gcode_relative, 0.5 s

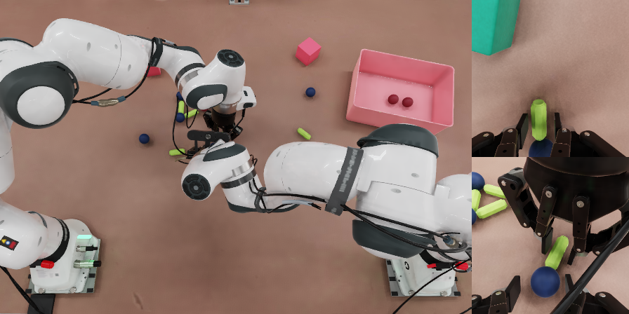R 313 93 20, 61 -5 -79, -8 -100 0, 58. L 357 67 18, -17 10 -98, -51 -86 0, 35. Camera -107 9 1032, 36 1 -93, 1 -100 0

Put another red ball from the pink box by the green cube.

T1 G91 G1 X-25.3 Y-28.5 Z42.2 A-2.6 B3.1 C3.6 S57.9
T2 G91 G1 X15.7 Y8.2 Z46.3 A-2.0 B-1.1 C-7.3 S34.6
